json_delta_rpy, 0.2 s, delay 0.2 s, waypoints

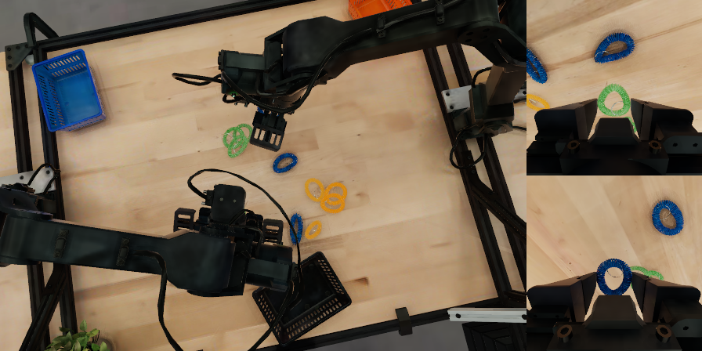R 91 -48 76, 8 15 -99, -89 47 0, 41. L -98 64 77, 33 -12 -94, 33 95 -1, 38. Camera -130 9 714, 15 -2 -99, -20 -98 -1

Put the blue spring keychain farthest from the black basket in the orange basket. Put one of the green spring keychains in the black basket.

{"right": {"position": {"x": 31.4, "y": -55.8, "z": 1.7}, "rotation": {"roll": -1.7, "pitch": 0.2, "yaw": 4.1}, "grip": 0.00}, "left": {"position": {"x": -56.6, "y": -20.8, "z": 7.6}, "rotation": {"roll": -2.0, "pitch": -2.7, "yaw": -16.5}, "grip": 0.00}}
